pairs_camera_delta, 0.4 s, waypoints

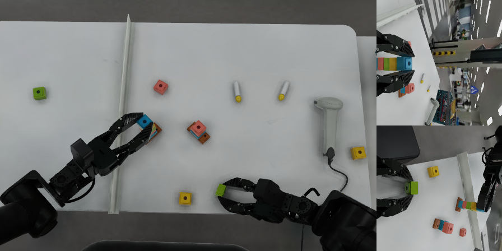R 101 181 1133, -71 -8 70, 38 -88 29, 31. L -113 -10 1102, 70 -60 38, 70 68 -22, 31. Camera 1155, 0 -31 -95

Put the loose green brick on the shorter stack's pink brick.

R: position x=-1 y=-1 z=+0 grip=-12 | L: position x=+1 y=+0 z=+0 rotation rx=-0.4 ry=+0.3 rz=+0.3 grip=+21
